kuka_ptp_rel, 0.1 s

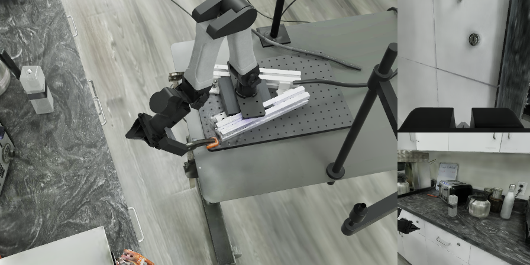R joints 23 101 25 40 8 -83, 367 86 141, 78 19 -60, 58 12 80, 0. Camera 321 874 1334, -11 -53 -84, -98 19 0

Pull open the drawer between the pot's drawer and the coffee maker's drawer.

PTP_REL {A1 3.20, A2 -1.27, A3 0.97, A4 -2.57, A5 2.19, A6 2.04}
